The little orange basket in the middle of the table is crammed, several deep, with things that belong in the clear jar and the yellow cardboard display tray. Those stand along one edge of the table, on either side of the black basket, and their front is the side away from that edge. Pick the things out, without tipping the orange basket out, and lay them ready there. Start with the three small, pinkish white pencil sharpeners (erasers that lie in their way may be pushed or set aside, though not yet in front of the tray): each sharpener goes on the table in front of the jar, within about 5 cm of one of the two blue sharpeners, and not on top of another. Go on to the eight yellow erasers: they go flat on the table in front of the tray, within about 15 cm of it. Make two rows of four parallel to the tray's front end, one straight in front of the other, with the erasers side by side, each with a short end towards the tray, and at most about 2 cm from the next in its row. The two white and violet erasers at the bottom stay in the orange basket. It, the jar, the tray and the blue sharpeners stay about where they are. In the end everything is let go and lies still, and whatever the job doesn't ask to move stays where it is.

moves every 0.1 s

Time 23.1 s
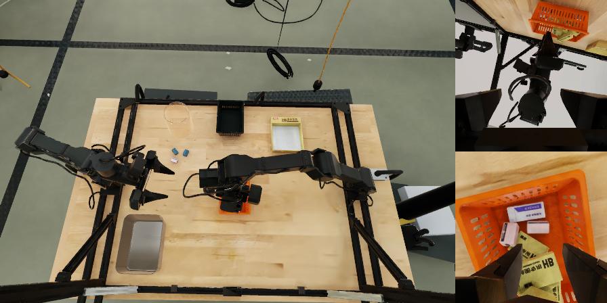C567 R508736307499599489402502522031 L460702309596521484510525596080

R500515498
R500515499501501500500
R499514499
R499514499
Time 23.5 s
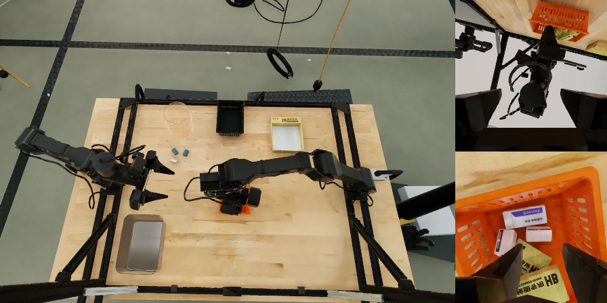C567 R508741307498599490403501522031 L460702309596521484510525596080

R500514499
R500515499
R500513498
R500511499
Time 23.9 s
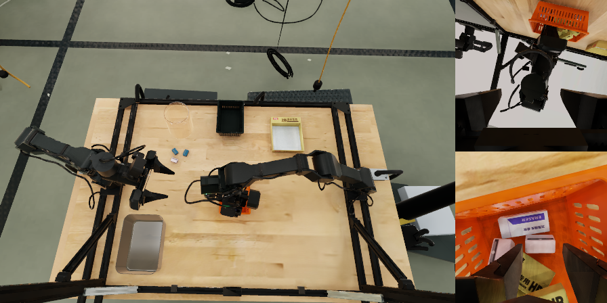C567 R508746306498599490402501522031 L460702309596521484510525596080

R500507499
R501505500
R500502500500500500468
R501502500500500500468
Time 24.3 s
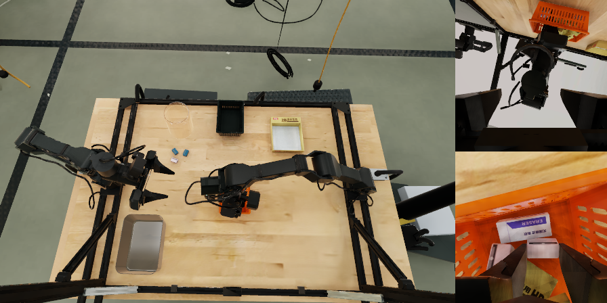C567 R508748306499599490402501522024 L460702309596521484510525596080

R500500499500500500476
R500500499500500500476
R500500500500500500476
R501495500
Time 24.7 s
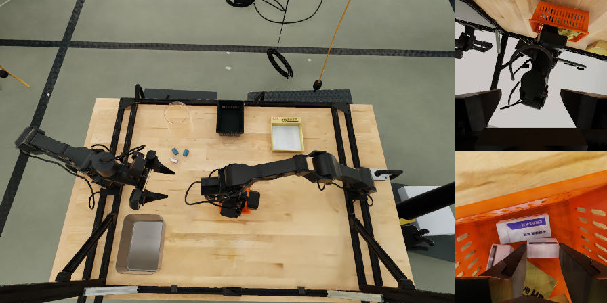C567 R508747306498599490402501522024 L460702309596521484510525596080

R502489500
R501491500
R500491500
R500489500
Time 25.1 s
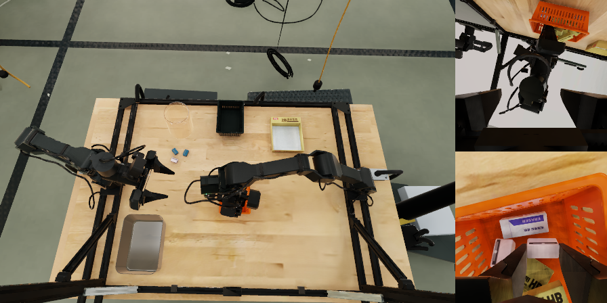C567 R507744306498599490402500522024 L460702309596521484510525596080

R501485500
R501486501
R501487501
R501487501
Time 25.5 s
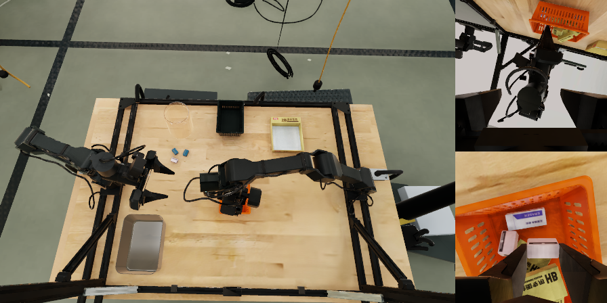C567 R508738306498599490403501522024 L460702309596521484510525596080

R501486500499500501490
R500485500
R501485500500500502490
R501487500
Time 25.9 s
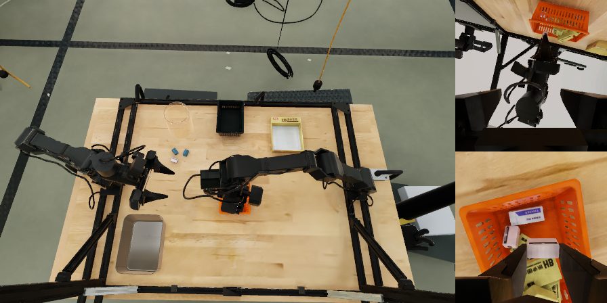C567 R508732306497599489403499522024 L460702309596521484510525596080

R501488500500500501490
R500486500
R501485500499500502490
R501485500
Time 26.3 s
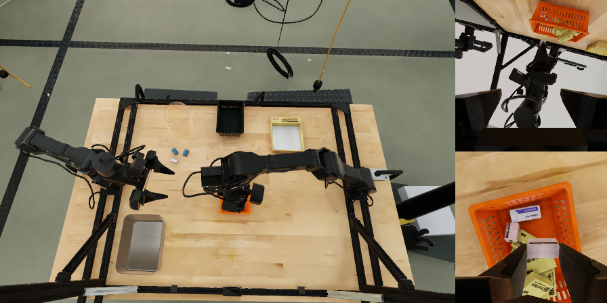C567 R508727306494599489403497522024 L460702309596521484510525596080

R501487500
R501493500
hold
hold
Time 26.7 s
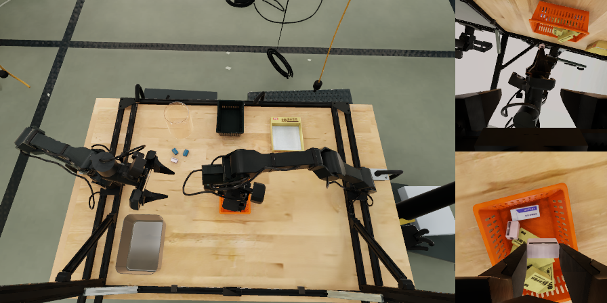C567 R508724306493599489403496523024 L460702309596521484510525596080

hold
R496502501500502501490
R487505506500507503490
R475510512499513506490
R464515519498520509490
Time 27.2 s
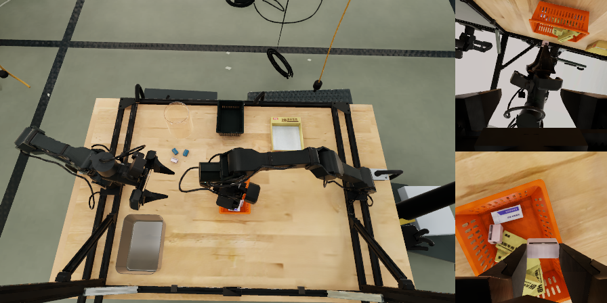C567 R503726308488599489405492531024 L460702309596521484510525596080

R456519525497525511490
R450521530495529513490
R448521535494532515490
R449519539492533516490
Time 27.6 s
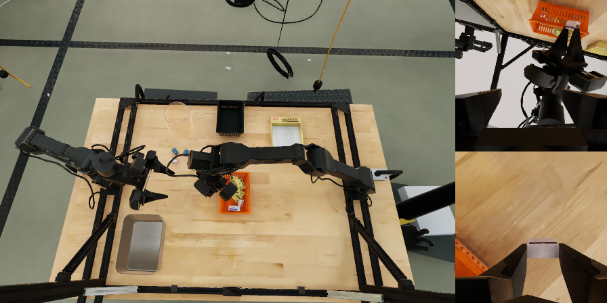C567 R484734320467594493427479565024 L460702309596521484510525596080

R451517543491533517490
R456516544490531517490
R462512542490528517490
R468510538490525515490
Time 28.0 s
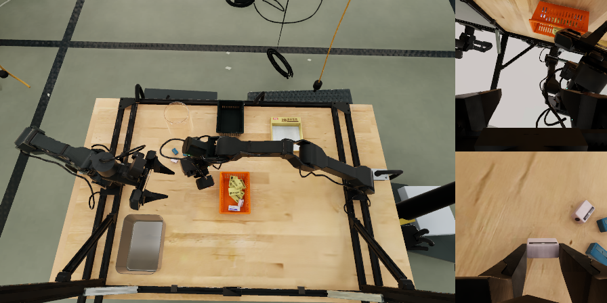C567 R466742339443582504472476593024 L460702309596521484510525596080

R475508533491521513490
R483506527493515510490
R491503516496509506490
R497502507498504502490
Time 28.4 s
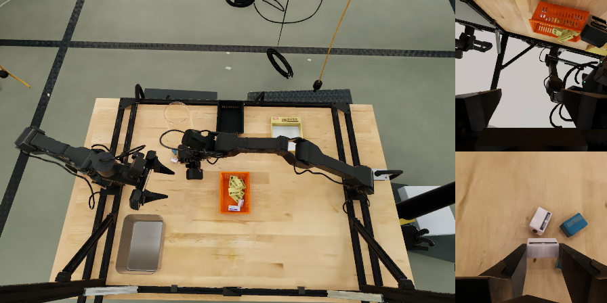C567 R460744349434575510493481598024 L460702309596521484510525596080

hold
hold
hold
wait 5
R500504501500500501490
